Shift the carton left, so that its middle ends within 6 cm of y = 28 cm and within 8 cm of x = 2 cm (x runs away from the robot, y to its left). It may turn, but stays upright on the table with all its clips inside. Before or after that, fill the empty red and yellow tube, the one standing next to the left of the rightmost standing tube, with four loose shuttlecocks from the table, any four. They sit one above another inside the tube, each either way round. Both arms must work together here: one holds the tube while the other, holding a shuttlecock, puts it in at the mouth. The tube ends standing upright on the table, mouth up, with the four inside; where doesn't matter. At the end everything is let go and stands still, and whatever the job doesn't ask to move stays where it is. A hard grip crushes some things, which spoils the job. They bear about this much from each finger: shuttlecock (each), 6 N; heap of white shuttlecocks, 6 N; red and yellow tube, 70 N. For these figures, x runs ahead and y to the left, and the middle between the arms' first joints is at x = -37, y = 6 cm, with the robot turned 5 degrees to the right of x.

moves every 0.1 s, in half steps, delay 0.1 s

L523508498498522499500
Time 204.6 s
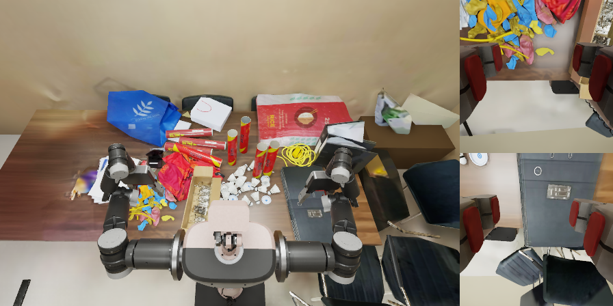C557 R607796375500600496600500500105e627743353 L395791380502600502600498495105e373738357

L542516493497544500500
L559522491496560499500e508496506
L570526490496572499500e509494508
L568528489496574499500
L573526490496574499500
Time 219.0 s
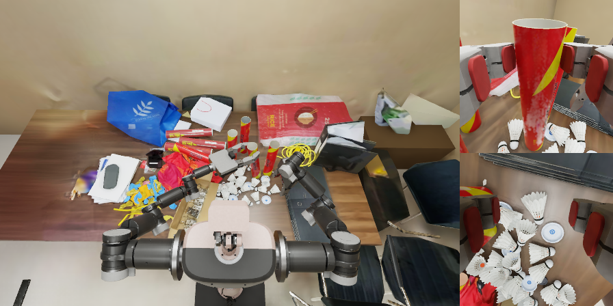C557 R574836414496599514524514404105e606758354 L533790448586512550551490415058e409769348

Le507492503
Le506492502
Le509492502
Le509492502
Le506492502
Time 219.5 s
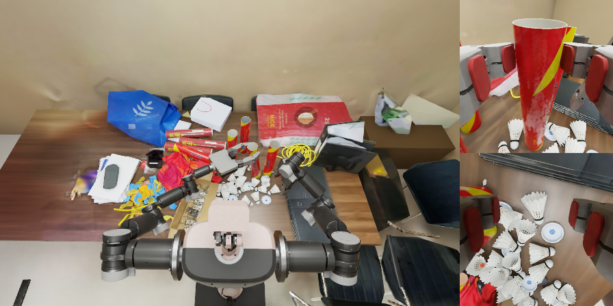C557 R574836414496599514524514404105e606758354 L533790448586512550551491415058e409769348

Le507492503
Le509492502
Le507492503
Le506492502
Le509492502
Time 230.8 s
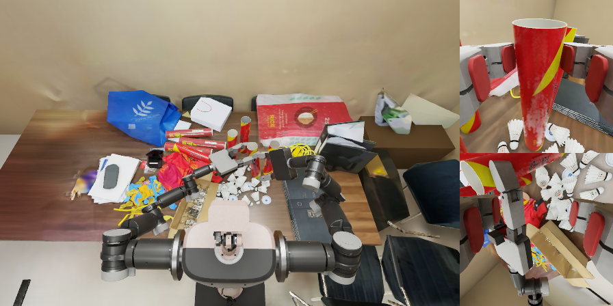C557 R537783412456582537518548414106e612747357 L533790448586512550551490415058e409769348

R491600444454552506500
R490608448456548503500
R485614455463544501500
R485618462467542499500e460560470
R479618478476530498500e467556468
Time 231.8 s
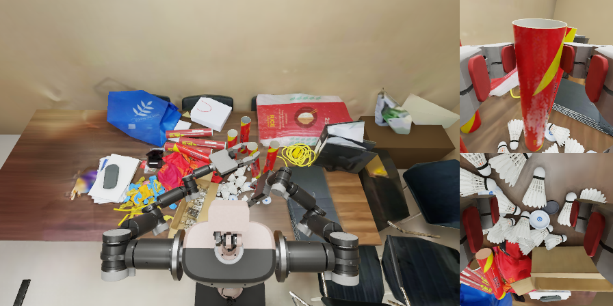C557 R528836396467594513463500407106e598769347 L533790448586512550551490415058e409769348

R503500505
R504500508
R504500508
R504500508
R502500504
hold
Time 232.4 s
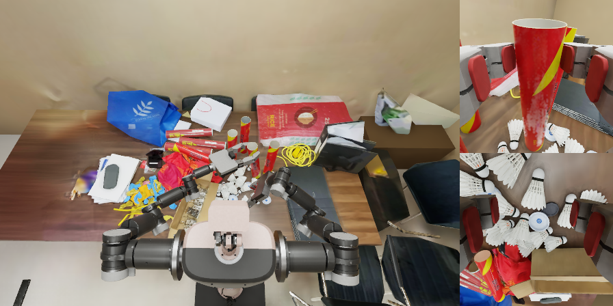C557 R528837395468594512463499407106e597770347 L533790448586512550551490415058e409769348

hold
hold
R492520504500504500495
R484540507500508500495
R479548504500508500495
R478548505500508500495
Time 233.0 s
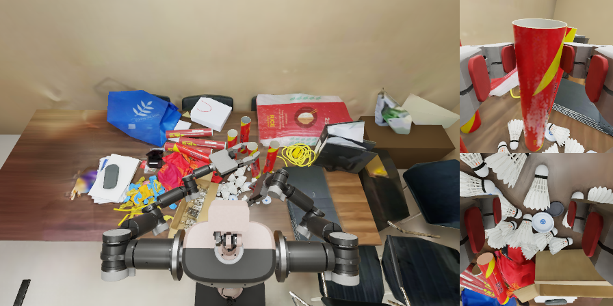C557 R526842398468594515459500409096e596771345 L533790448586512550551490415058e409769348

R481548505500508500495e473522476
R481546505500508500495e469522475
R484536500500506500495
R490524500500502500495
R493522502
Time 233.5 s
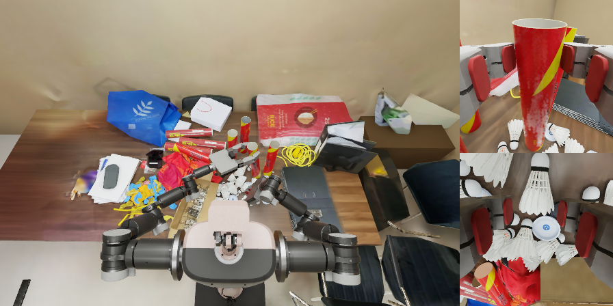C557 R521853399469594517453501412077e591776340 L533790448586512550551490415058e409769348

R495520503500500500495
R495520503500500500495
R493520502e482506490
R497512500500500500495e485506490
R497502497499500502495
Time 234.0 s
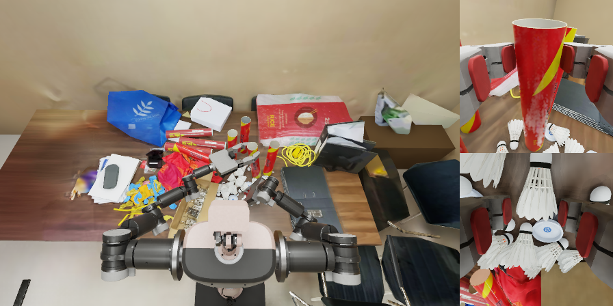C557 R519859400469594517453501412071e589776339 L533790448586512550551490415058e409769348

R498500499500500500495
R500500500500500500495
R500500500500500500495
R502500501500500500495
R500500500500500500496
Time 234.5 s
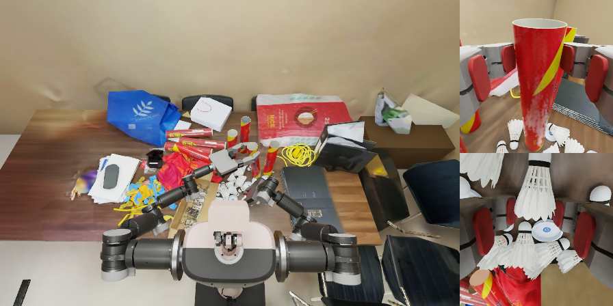C557 R519859400469593517452500412058e588777339 L533790448586512550551490415058e409769348

R500500500500500500495
R498500499500500500508
hold
hold
R500500500500500500505
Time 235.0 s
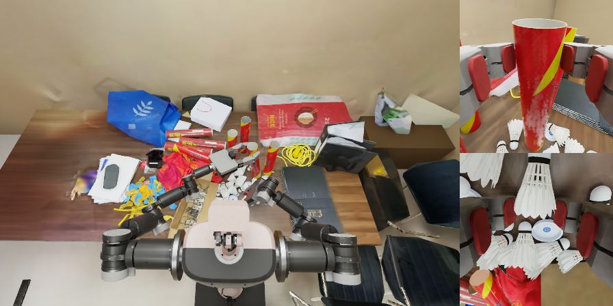C557 R519859400469593517453501412051e588777339 L533790448586512550551490415058e409769348

hold
hold
hold
R507468498499498502500
R513438497
R522406505497496507500
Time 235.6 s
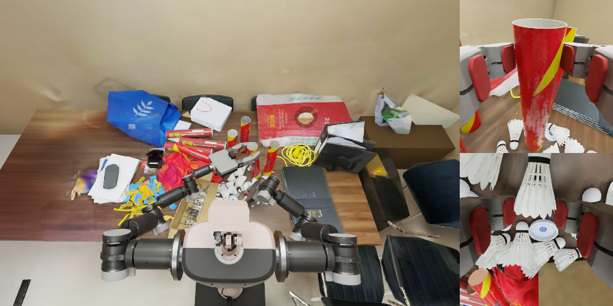C557 R520855399469594516453499412051e589775340 L533790448586512550551490415058e409769348

R529382506493494515500
R530374517495494519500
R531372522497494523500
R531372528500496526500
R532376534501496527500
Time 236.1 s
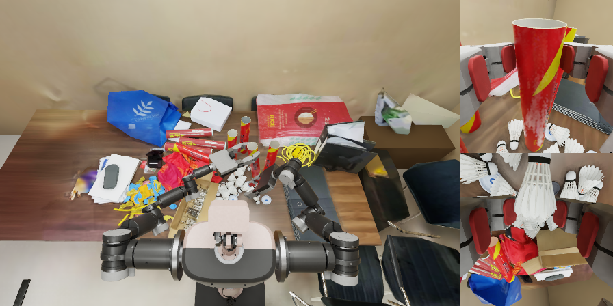C557 R527823401452588509459487409051e597766348 L533790448586512550551490415058e409769348

R528376538503496528500
R526376544506500531500e532456518
R521380550512500533500e530466511
R517380555515502535500
R516386562517504537500
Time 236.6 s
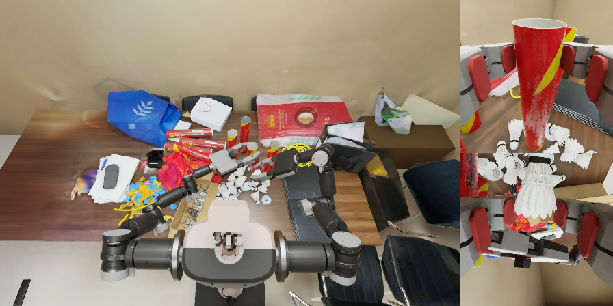C557 R533789412429569512467483407051e607756354 L533790448586512550551490415058e409769348

R511388566521506538500
R502392574527510540500
R495402579530510540500
R483422587534514541500
R473436597540518543500
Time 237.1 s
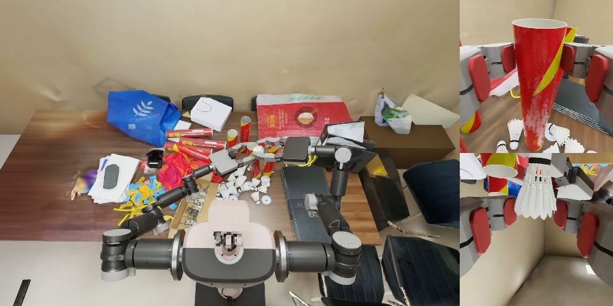C557 R534760433411532532465495407051e611756352 L533790448586512550551490415058e409769348

R466482573529512531500
R463522552516508518500
R477518525506504508500
R493506502
hold
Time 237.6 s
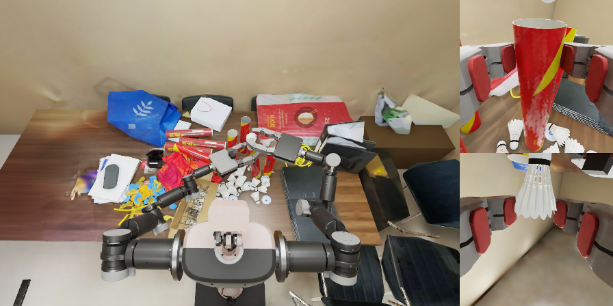C557 R526758448410507543457504410051e603764348 L533790448586512550551490415058e409769348

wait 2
R499520504
R498540506
R500548503
R503550500
R507548498
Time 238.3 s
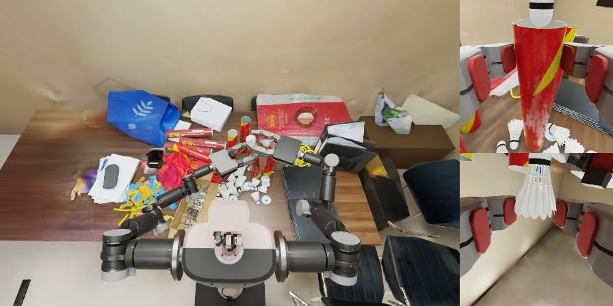C557 R526765449410506543457505410051e603765347 L533790448586512550551490415058e409769348

R508546499
R506526499
R501506498
hold
hold
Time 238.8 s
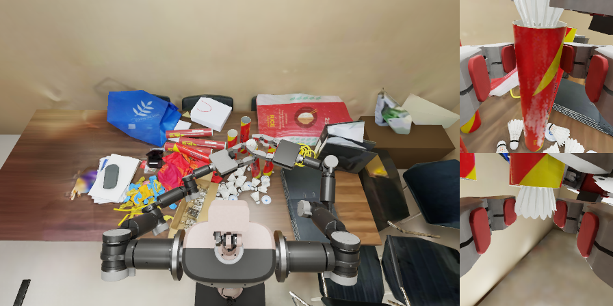C557 R527772448410506543457504410051e605766346 L533790448586512550551490415058e409769348

hold
R500500500500500500526
R500500500500500500526
R500500500500500500506
hold
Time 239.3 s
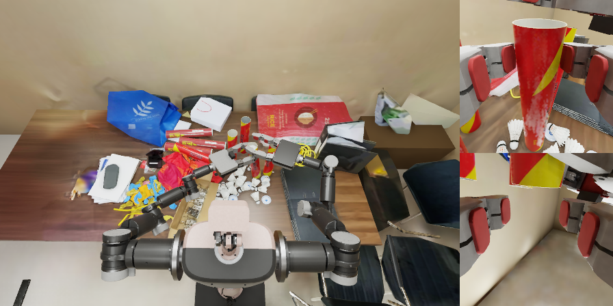C557 R527772448410506543457504410074e605766346 L533790448586512550551490415058e409769348

R521494481
R541490459498498499500
R552504426494494492508
R555516403490490487507
R547530394488486480511
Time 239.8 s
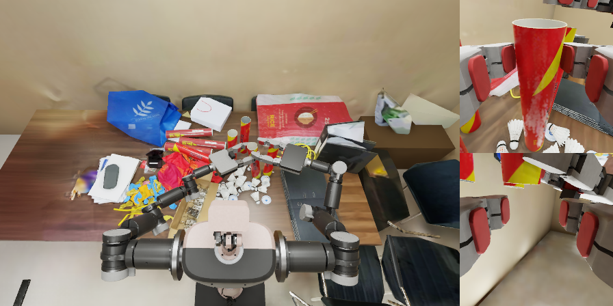C557 R536772436409511540460502408078e608770342 L533790448586512550551490415058e409769348

R539540392483484476513
R530546390481484472512
R523550390478482470508
R515556393475482464511
R509558397474484459509
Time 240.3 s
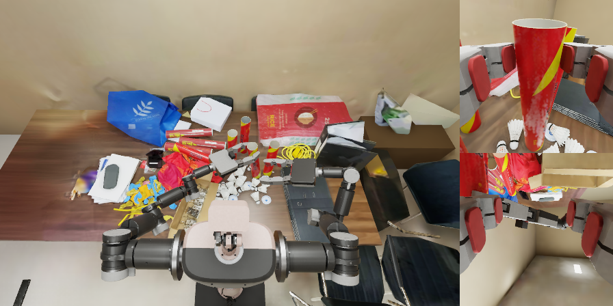C557 R544784405410540520475492404100e616772338 L533790448586512550551490415058e409769348

R498562398475488451500
R493568401475490446500
R483572406479498447500
R476578409483504445500
R464584417489514453500
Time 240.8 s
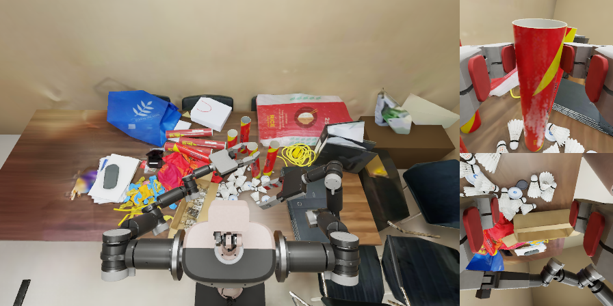C557 R543804378441581500472479406106e612769343 L533790448586512550551490415058e409769348

R457588426496524461500
R450598447499518476500
R449606471500512490500e465562438
R464590487498508496500e481550444
R472572493
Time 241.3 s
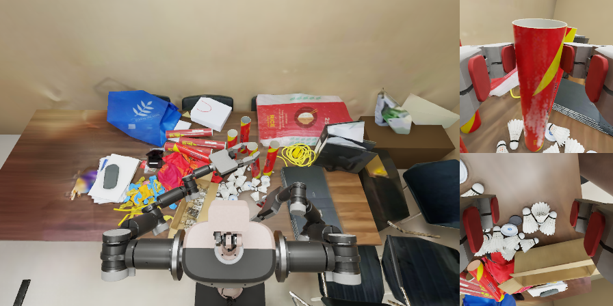C557 R534827366463593505452486413106e598779338 L533790448586512550551490415058e409769348

R487538497
R500508497
hold
hold
R485516503494500488495
R469534506487500474495
